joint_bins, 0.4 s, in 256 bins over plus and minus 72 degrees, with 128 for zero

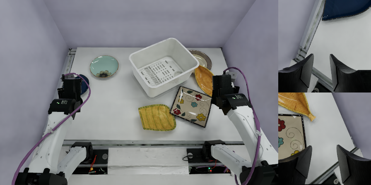R joints 4 57 51 -48 39 12, 233 -386 174, 51 -59 -63, -45 -80 39, 51. L joints -2 54 48 -46 -35 -5, 229 397 167, 52 55 -65, 39 -83 -40, 34. Camera -115 46 863, 50 -1 -87, -1 -100 0

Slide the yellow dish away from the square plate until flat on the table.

128 128 128 128 127 127 138 116 108 118 125 153 109 129
